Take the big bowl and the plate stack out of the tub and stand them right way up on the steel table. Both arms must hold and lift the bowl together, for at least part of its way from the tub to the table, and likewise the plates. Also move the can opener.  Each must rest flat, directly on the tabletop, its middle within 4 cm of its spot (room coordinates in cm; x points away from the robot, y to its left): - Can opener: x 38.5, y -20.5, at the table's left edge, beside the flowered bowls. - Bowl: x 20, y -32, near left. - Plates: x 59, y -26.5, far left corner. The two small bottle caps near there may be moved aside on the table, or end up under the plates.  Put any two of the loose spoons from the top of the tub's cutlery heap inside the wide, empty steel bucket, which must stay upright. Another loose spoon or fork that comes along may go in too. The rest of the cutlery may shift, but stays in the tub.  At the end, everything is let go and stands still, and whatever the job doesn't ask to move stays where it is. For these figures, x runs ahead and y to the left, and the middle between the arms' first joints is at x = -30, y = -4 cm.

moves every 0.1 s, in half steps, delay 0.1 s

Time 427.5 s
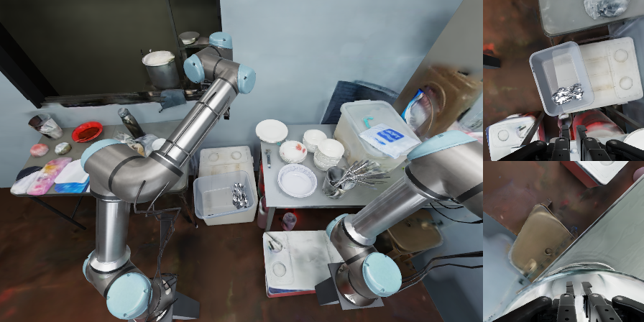C551 R729717373518597518430500572013 L480648430500600499510501600012

R500500502500500500530
R500500500500500500530
R502498500500500500530
R502498500500500500523
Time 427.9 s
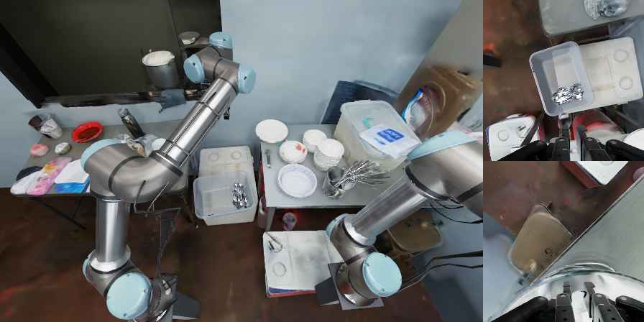C551 R729718373518597518430500572035 L480648430500600499510501600012

R502498500500500500507
hold
hold
hold
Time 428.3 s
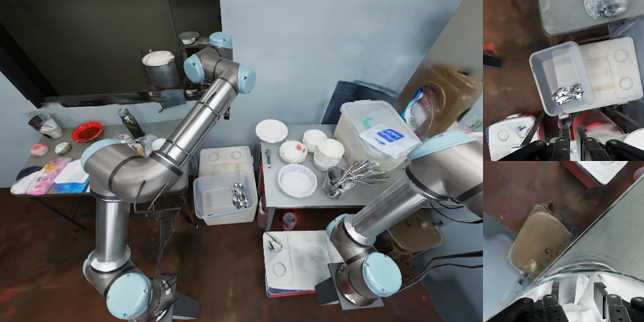C551 R729718373518597518430500572042 L480648430500600499510501600012

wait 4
R500476500
R500452498
R500426498
R499406496
R499394494
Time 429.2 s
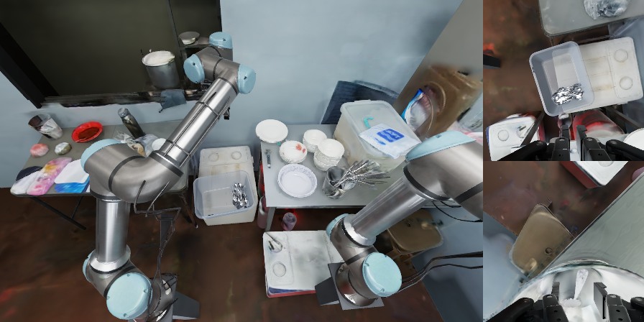C551 R729713373518597518430500572042 L480648430500600499510501600012

R499386494
R499378492
R499372490
R498362486
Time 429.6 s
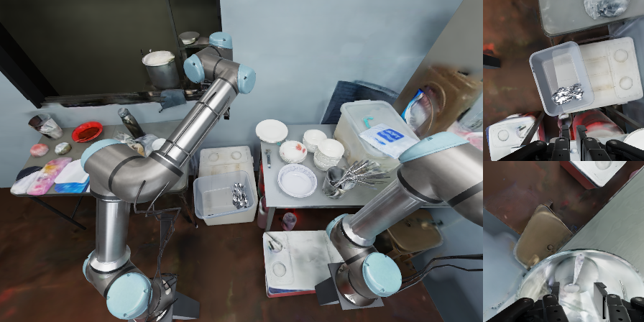C551 R729700372518597518430500572042 L480648430500600499510501600012

R495352482
R492342477
R490334475
R488328472
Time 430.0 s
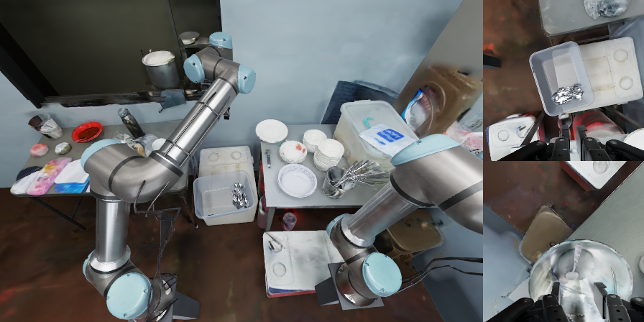C551 R729683370518597518430500572042 L480648430500600499510501600012

R485324468
R485324466
R485324466
R485334466
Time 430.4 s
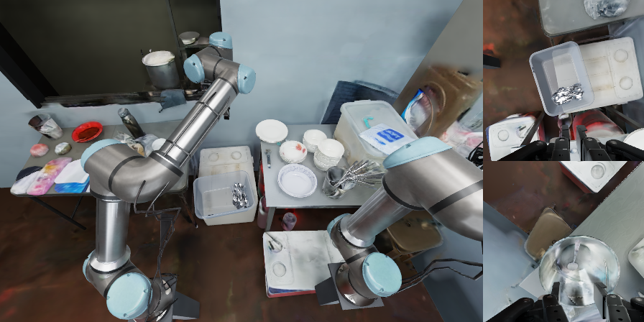C551 R728662366518597518430500572042 L480648430500600499510501600012

R483342468
R485358470
R486374474
R489400479
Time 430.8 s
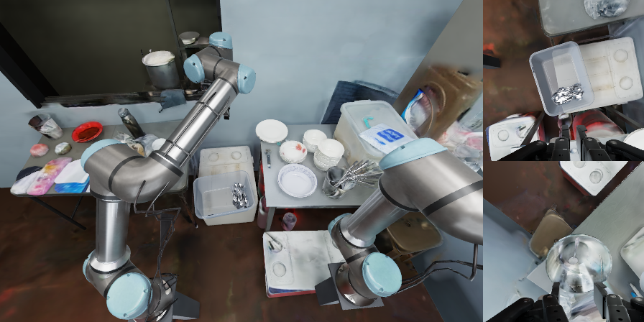C551 R726643363518597518430500572042 L480648430500600499510501600012

R489422483
R492448489
R495468493
R497482496
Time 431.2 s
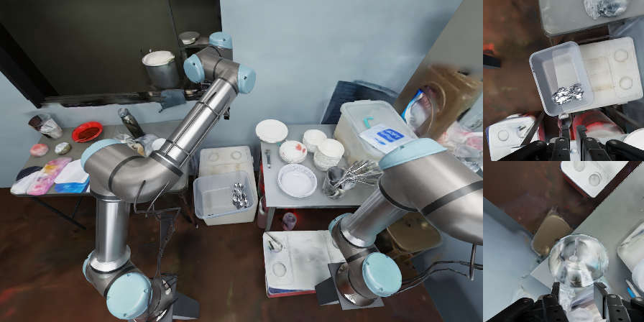C551 R725633360518597518430500572042 L480648430500600499510501600012

R498490498
R498496500
hold
hold
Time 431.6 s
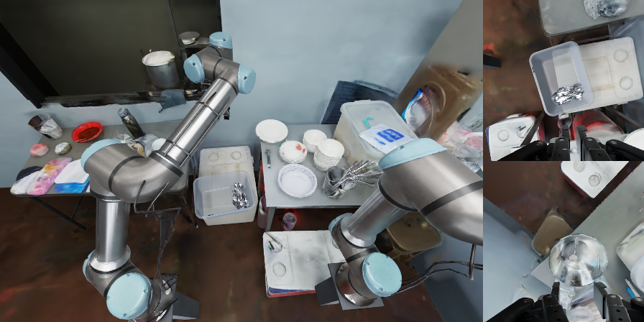C551 R725631360518597518430500572042 L480648430500600499510501600012

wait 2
L500504502
L505516509500494500500
L511538521500486500500
L517564536500476500500
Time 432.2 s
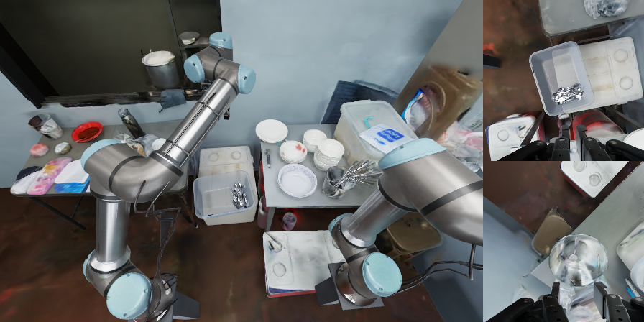C551 R725631360518597518430500572042 L480648431500600499509501600012

L524592549500466500500
L528620563500456500500
L531648572500448500500
L532674580500440502500
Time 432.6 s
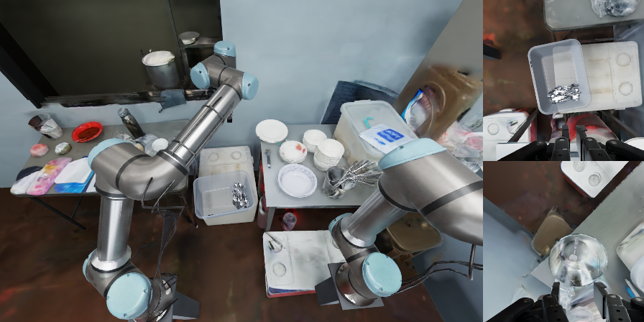C551 R725631360518597518430500572042 L483658436500600499497501600012

L533700584500432502500
L531722584500424502500
L527742583500418500500
L517690562500436500500
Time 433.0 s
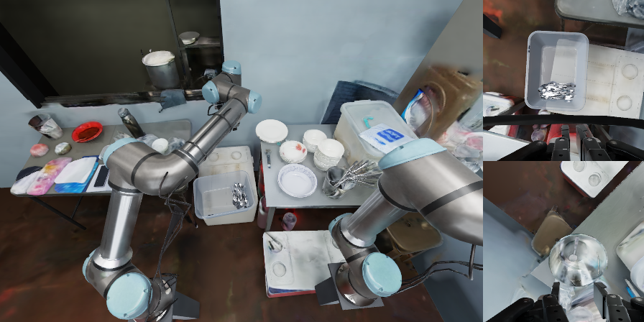C551 R725632360518597518430500572042 L487681446500600499470500595012

L515702556500434500500
L510716551500430500500
L505744550500420500500
L501698536500436500500
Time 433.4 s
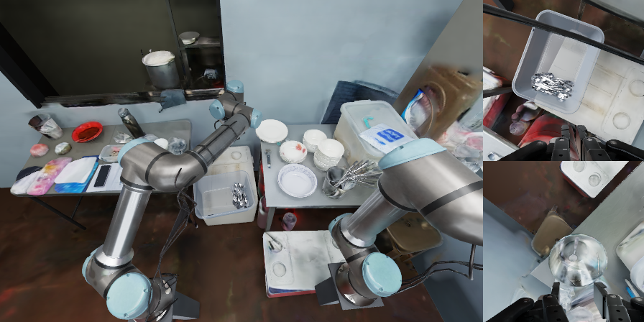C551 R725631360518597518430500572042 L490710454500600500440500580012

L497712531500432500500
L489722524500428500500
L484746517500420500500
L477762509500414500500
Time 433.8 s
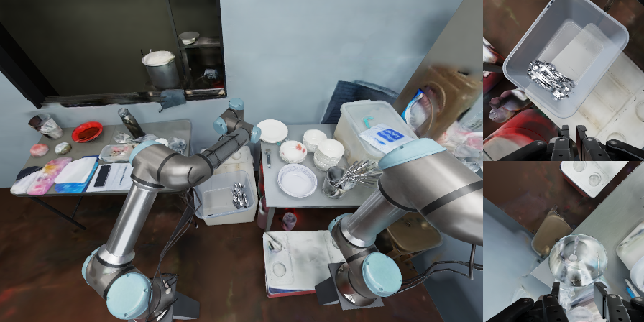C551 R725631360518597518430500572042 L490733458500600500422500562012

L480704503500432500500
L475704496500432500500
L470702488500434500500
L465710481500430500500
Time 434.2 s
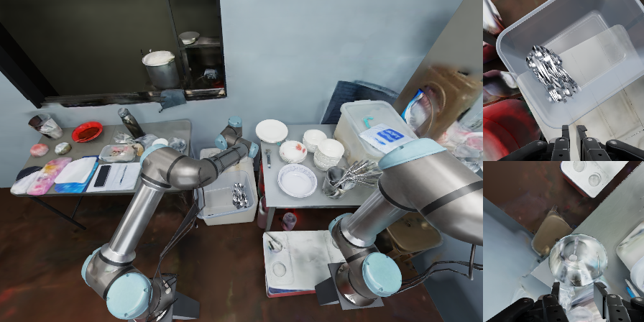C551 R725631360518597518430500572042 L487760459500600500406500535012

L460712474500428500500
L457704468500430500500
L458686466500436500500
L460664465500442500500
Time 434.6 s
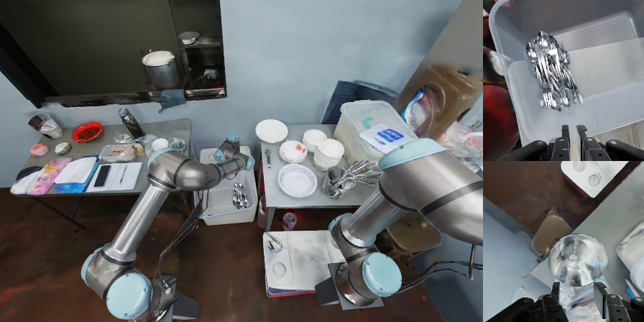C551 R725631360518597518430500572042 L483785456500600500400500506012

L465638467500452500500
L470610472500460500500
L477578479500472500500
L484550486500482500500
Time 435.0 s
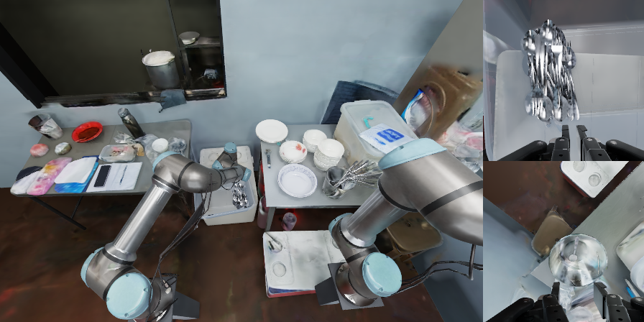C551 R725631360518597518430500572042 L479803452500600500401500485012

L491528491500490500500
L493514495
L496508499
L498504498
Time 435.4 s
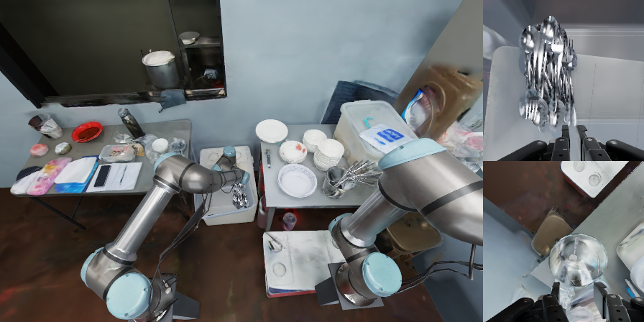C551 R725631360518597518430500572042 L478807451500600500402500480012

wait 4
L511514490499502496500
L539550462502506490500
L574592424503514479500
L600622386505520469500
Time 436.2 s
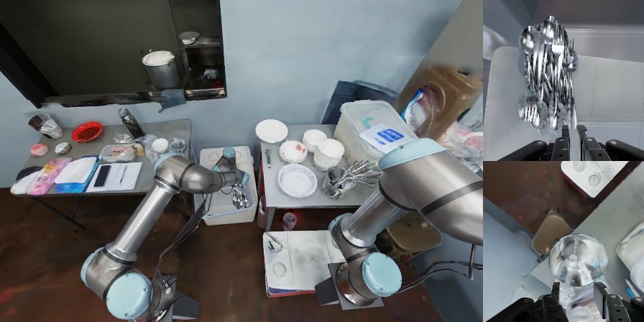C551 R725631360518597518430500572042 L479810449502600500402502480012

L609630364505524465500
L593610375505522469500
L565576407503516477500
L539546439502510486500
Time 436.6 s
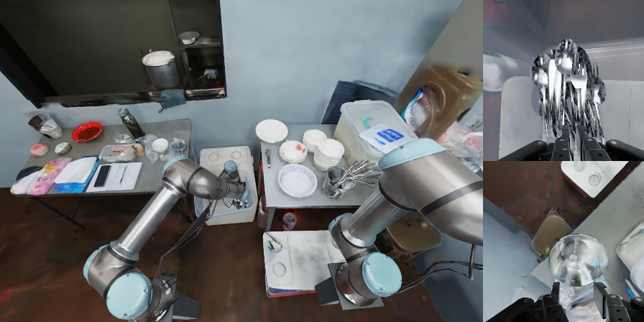C551 R725631360518597518430500572042 L490824436514599502402515488012

L521524466501506494500
L512510484
L509504491
L505502495
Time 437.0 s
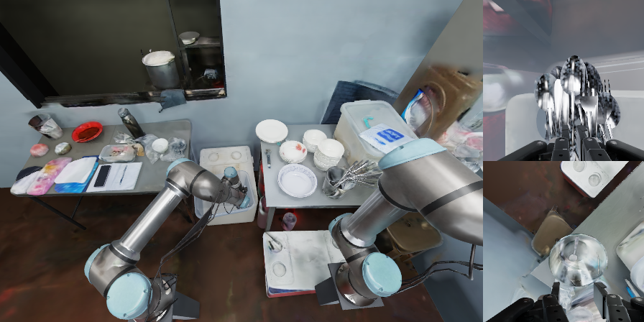C551 R725631360518597518430500572042 L493828430519598502402519491012

L504500497
hold
hold
hold
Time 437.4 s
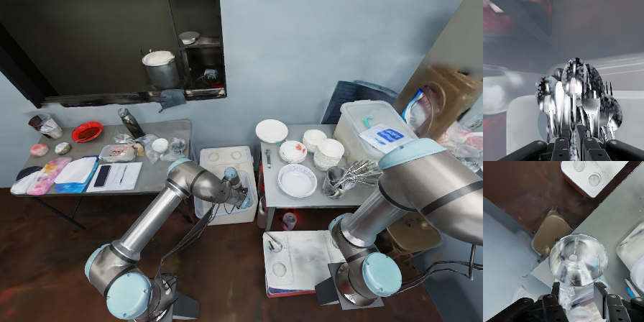C551 R725631360518597518430500572042 L494829430519598502402519491012

hold
L500502502
L500506502
L502508502
L500512502
L500512500
L500512500
L500512500
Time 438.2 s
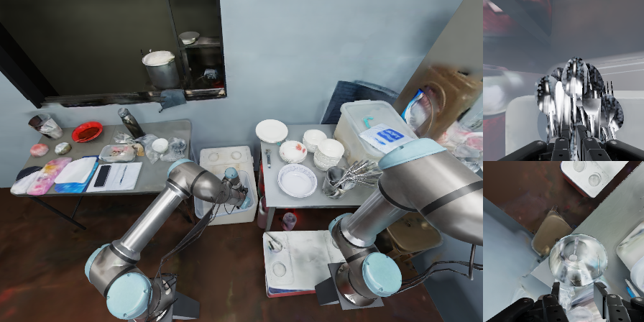C551 R725631360518597518430500572042 L494830430519598502402519492012

L500512502
L500510502
L500508502
L500508502
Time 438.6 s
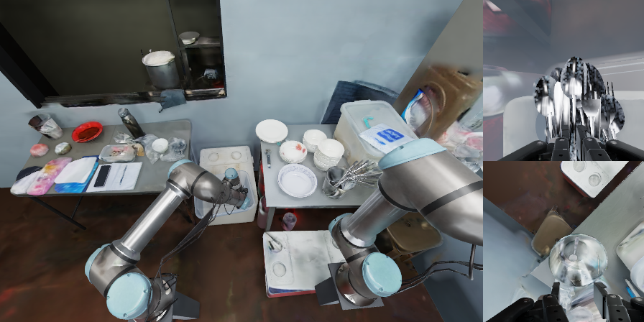C551 R725631360518597518430500572042 L494831430519598501402519492012

L500508502
L500508502
L500508502
L500508500
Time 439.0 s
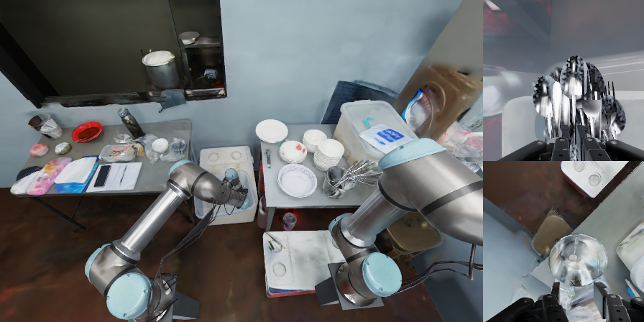C551 R725631360518597518430500572042 L494832430519598502402519492012

L500508500
L500508500
L498510498
L497510496
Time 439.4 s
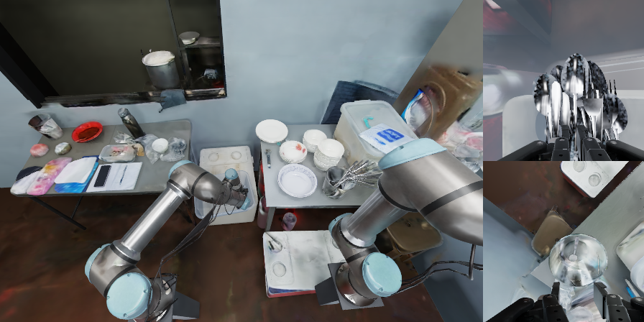C551 R725631360518597518430500572042 L495833430519598502402519492012

L500500500
L500500500
L500498498
hold
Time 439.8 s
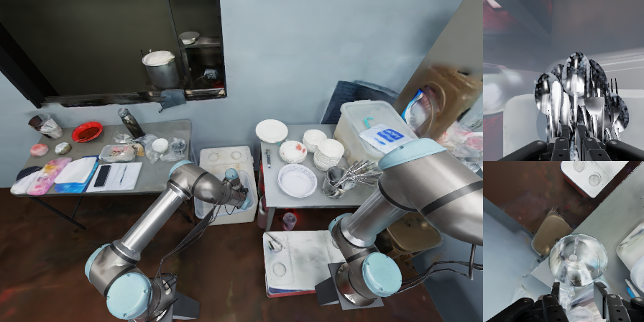C551 R725631360518597518430500572042 L495833431519598502402519492012

hold
hold
L500498498500500500488
L500498498500500500488
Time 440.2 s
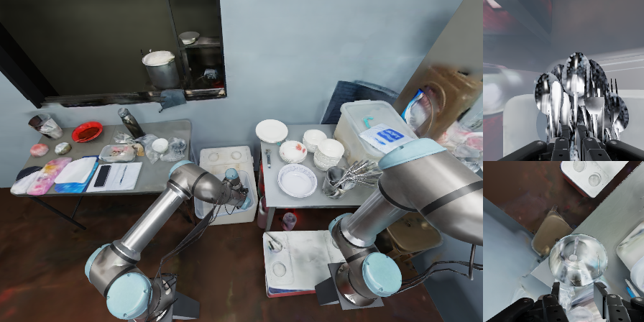C551 R725631360518597518430500572042 L495833431519598502402519492012

L500500498500500500488
hold
L498500498500500500493
L498500500500500500495
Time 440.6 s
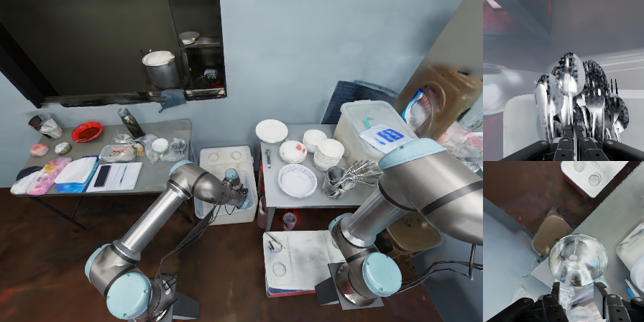C551 R725631360518597518430500572042 L495833431519598502402519492006

L498500500500500500495
L498500500500500500495
hold
hold
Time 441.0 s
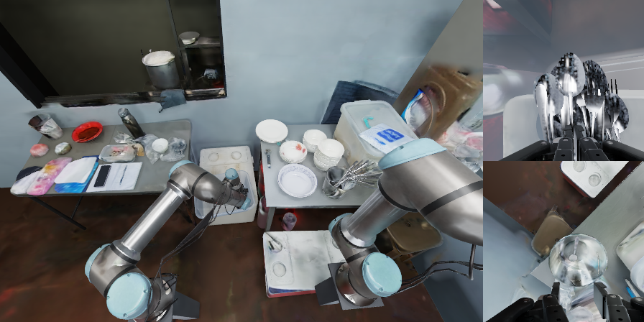C551 R725631360518597518430500572042 L495833430519598502402519492006

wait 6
L500492500500496500495
L500484500500494500495
L497476496500488500495
L499468496500484500495
L499462494502482500495
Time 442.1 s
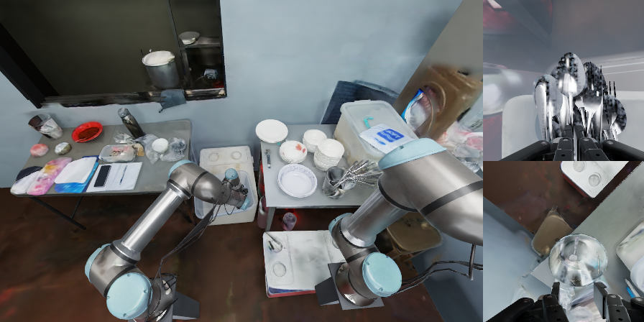C551 R725631360518597518430500572042 L494832430519598502402519489006

L499458490502482500495
L499446490502488500495
L497434492500492500495
L497430494
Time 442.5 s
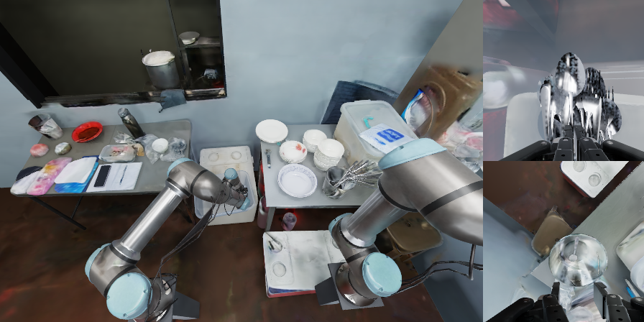C551 R725631360518597518430500572042 L494827429518598504403519483006

L497430496
L498446498
L500464500
L500478502
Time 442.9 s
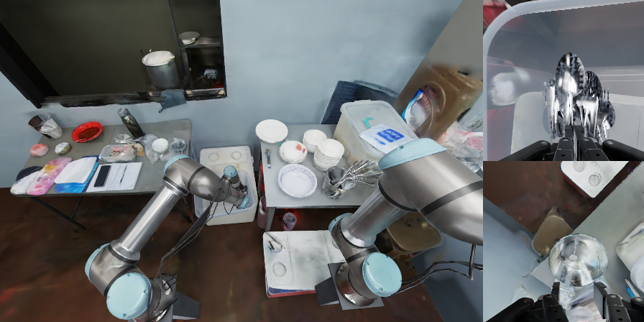C551 R725631360518597518430500572042 L493820428518598504403519482006

L500488502
L500492502
L502494502
L502494502
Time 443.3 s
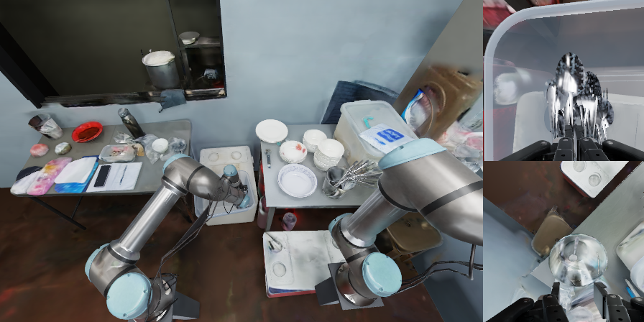C551 R725631360518597518430500572042 L493818428518598504403519482006

L502496502
hold
hold
hold
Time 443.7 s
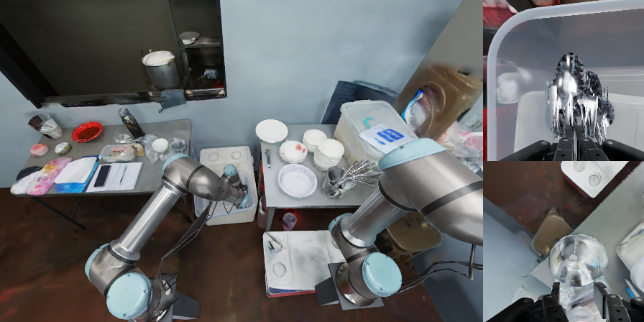C551 R725631360518597518430500572042 L493817428518598504404519482006

hold
L498474502502504500495
L496448503502506500495
L492422503502510500495
L490406503502514500495
L488394504500516502495
L488388504500518502495
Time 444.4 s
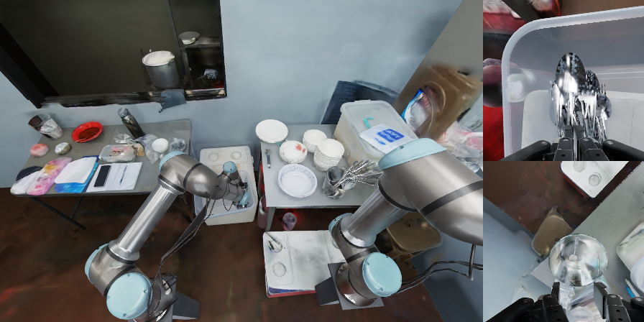C551 R725631360518597518430500572042 L493809429519598504403519485006

L488380504500522502495
L488374502502524502495
L488366502503530504495
L486358502503534504495
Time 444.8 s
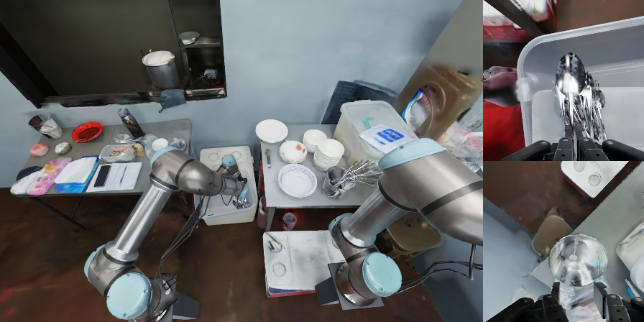C551 R725631360518597518430500572042 L492795429518598503402518494006

L486350500503542504495
L484342500505546505495
L484334500505552505495
L484328500505556505495
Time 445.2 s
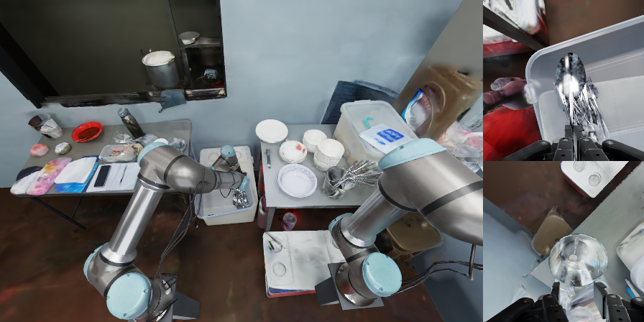C551 R725631360518597518430500572042 L491777429517599501402517510006

L484322500505560505495
L484320500505562505495
L486318502505564505495
L484320502505564505495
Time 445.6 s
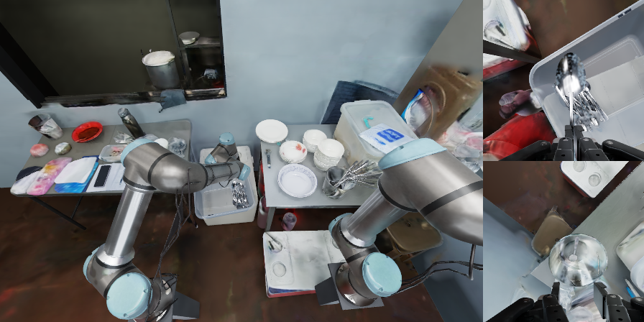C551 R725631360518597518430500572042 L489756429515599499407514534006

L484322502505566507495
L484324500505566507495
L486328500505566507495
L486330500505566507495
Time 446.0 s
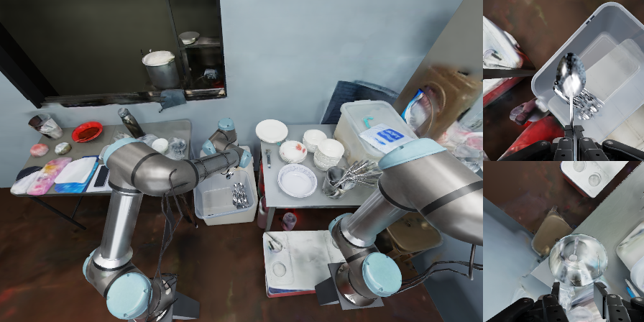C551 R725631360518597518430500572042 L488734430512599497419511558006

L488332500505566505495
L488332500505566505495
L488334500507566505495
L488336500507566505495
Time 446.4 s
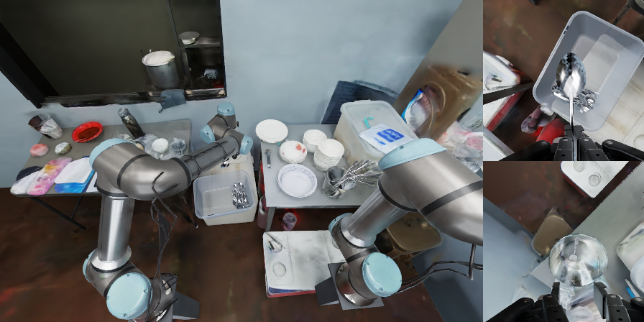C551 R725631360518597518430500572042 L486712430508600497440508580006

L488338500507566505495
L490340501505566507495
L490346501505564507495
L490350501505564507495
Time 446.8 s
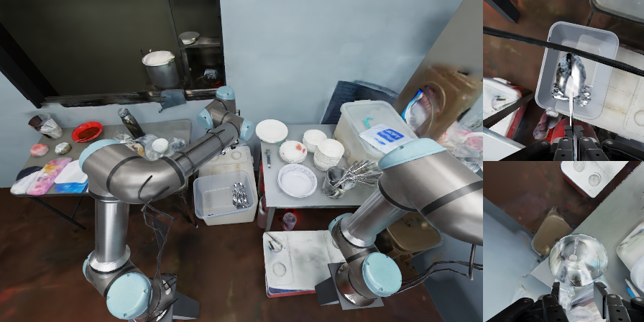C551 R725631360518597518430500572042 L485695430506600497461505592006

L490360500505560505495
L490368500505556505495
L492382499505552505495
L494392499505546503495
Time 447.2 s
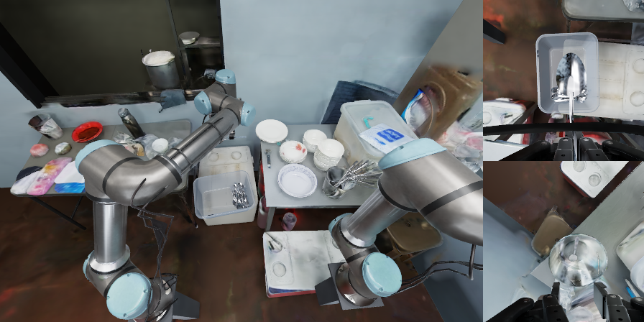C551 R725631360518597518430500572042 L483676430502600498488502599006

L494408501503540504495
L496422501503534504495
L496440501502526502495
L498458500502520502495
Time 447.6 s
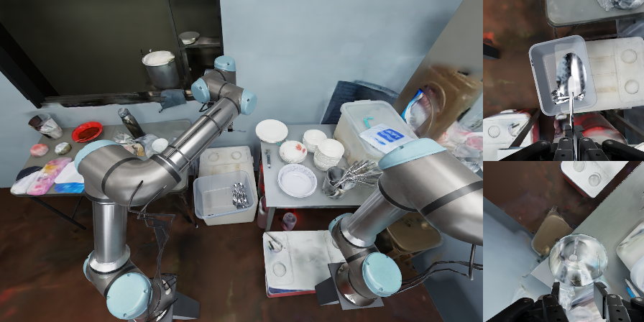C551 R725631360518597518430500572042 L483665430501600499503501600006

L498476500500514502495
L500488500500508502495
L500494500
hold
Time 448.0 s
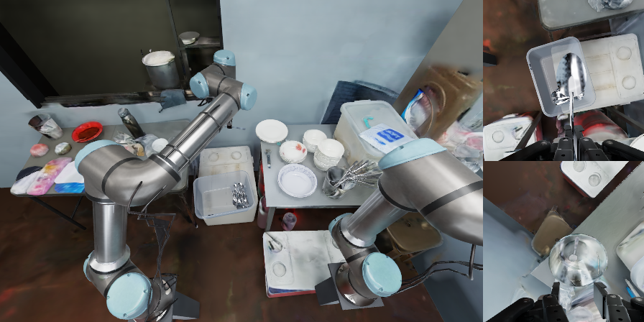C551 R725631360518597518430500572042 L482661430500600500509500600006

hold
hold
L502504502
hold
R496502511500496500500
